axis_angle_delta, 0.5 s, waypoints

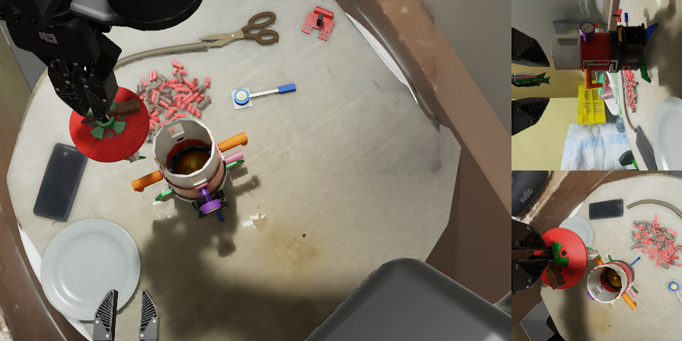R 448 36 441, -16 20 -97, -78 -63 0, 12. L 284 170 213, 79 -59 -15, 60 80 3, 40. Camera 182 20 1005, 17 -13 -98, -61 -79 0

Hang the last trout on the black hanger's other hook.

right position: -3.3 -5.5 -0.7; rotation: -0.09 -0.07 -0.99 6.0; gripper: 0.0
left position: 0.0 0.0 -0.1; rotation: 0.18 0.78 0.59 0.2; gripper: 4.1
